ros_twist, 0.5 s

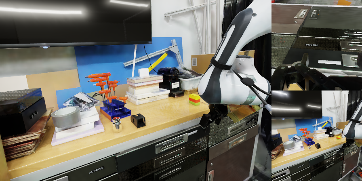R 506 -138 316, 33 -9 -94, -5 99 -11, 84. Camera 98 374 652, 91 -34 -23, -36 -93 -7

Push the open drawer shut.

twist: {linear: {x: 0.052, y: 0.002, z: -0.079}, angular: {x: -0.05, y: -0.19, z: 0.04}}
gripper: {position: 0.084}
